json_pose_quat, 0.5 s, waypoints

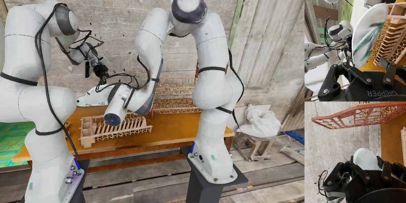R 364 32 242, 98 -19 -1, 1 11 -99, 71. L 409 146 291, -81 -40 -43, 36 23 -90, 88. Camera -465 33 535, 90 -18 -40, -19 -98 0
{"right": {"position": [0.364, 0.032, 0.242], "rotation": [0.477, -0.419, 0.573, -0.518], "gripper": 0.071}, "left": {"position": [0.409, 0.146, 0.291], "rotation": [0.295, -0.427, -0.728, 0.447], "gripper": 0.088}}

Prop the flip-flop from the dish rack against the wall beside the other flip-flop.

{"right": {"position": [0.363, 0.033, 0.238], "rotation": [0.479, -0.421, 0.573, -0.514], "gripper": 0.031}, "left": {"position": [0.348, 0.115, 0.259], "rotation": [0.306, -0.429, -0.723, 0.447]}}
